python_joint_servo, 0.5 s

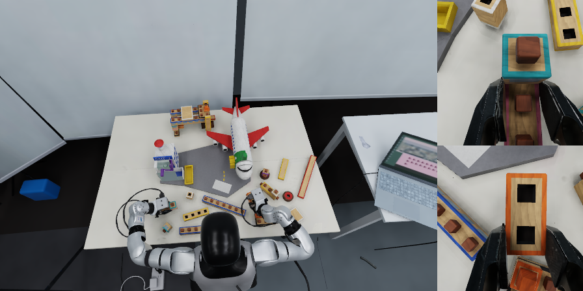R joints -10 -60 -5 -36 100 65 -39, 244 -168 67, 57 23 -79, 31 -95 -6, 32. L joints -27 70 -22 30 -25 -20 -72, 268 239 45, 21 -66 -72, -98 -16 -13, 31. Camera -83 6 1153, 52 -3 -85, -9 -100 -2
right.servo_j([-0.166, -1.041, -0.080, -0.629, 1.744, 1.135, -0.683])
right.gripper.move(0.032)
left.servo_j([-0.466, 1.219, -0.388, 0.531, -0.428, -0.341, -1.265])
left.gripper.move(0.031)

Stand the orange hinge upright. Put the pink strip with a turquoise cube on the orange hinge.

right.servo_j([-0.170, -1.240, -0.342, -0.292, 1.642, 1.335, 0.094])
right.gripper.move(0.019)
left.servo_j([-0.398, 1.276, -0.366, 0.301, -0.289, -0.502, -1.100])
left.gripper.move(0.018)
